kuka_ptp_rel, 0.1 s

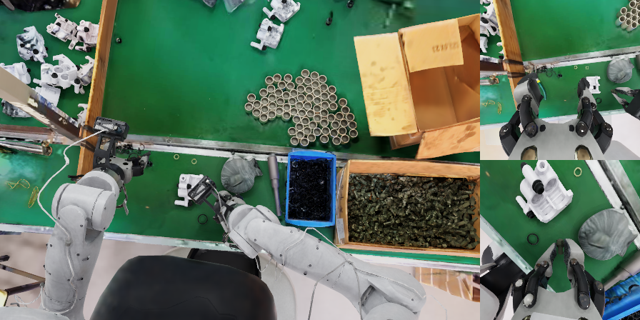R joints -50 -58 12 -107 -52 18 56, 299 22 46, 28 42 -86, 83 -56 0, 14. L joints 96 -79 -88 -134 80 7 -80, 374 249 195, 61 -3 -79, -5 -100 0, 71. Camera 216 -45 1173, 18 3 -98, 15 -99 0

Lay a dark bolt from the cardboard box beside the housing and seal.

R: PTP_REL {A1 -0.21, A2 -0.36, A3 -0.19, A4 0.79, A5 -0.17, A6 -0.11, A7 -0.55}
R: GRIP(0.0)
L: GRIP(71.5)
